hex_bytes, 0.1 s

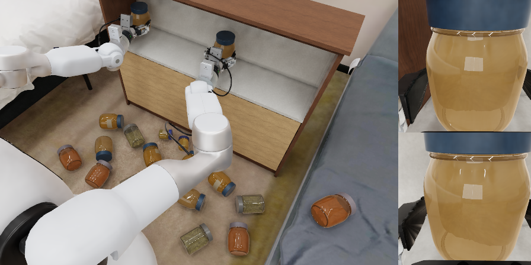R 128 668 950, 37 1 93, 93 -1 -37, 87. L -246 670 1169, 31 1 95, 95 1 -31, 86. Camera 1171, 2 80 61, 100 -3 0

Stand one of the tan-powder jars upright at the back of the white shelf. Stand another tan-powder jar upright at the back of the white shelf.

7EA80682F8008008005907EA7FD821800800800591
